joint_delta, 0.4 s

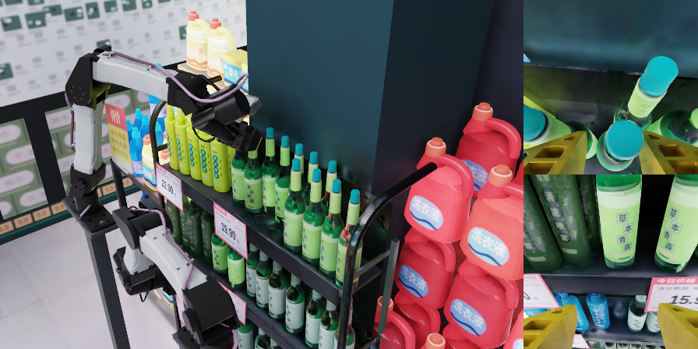R joints 86 176 103 10 67 63, 183 152 -210, 93 11 -35, 11 -99 -2, 56. L joints -55 103 91 -48 -45 -52, 343 30 215, 78 11 -61, 16 -99 3, 34. Camera -324 -866 796, 53 67 -52, 78 -62 -1

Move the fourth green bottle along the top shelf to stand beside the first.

R501496505470536509499 L499510492500498492501
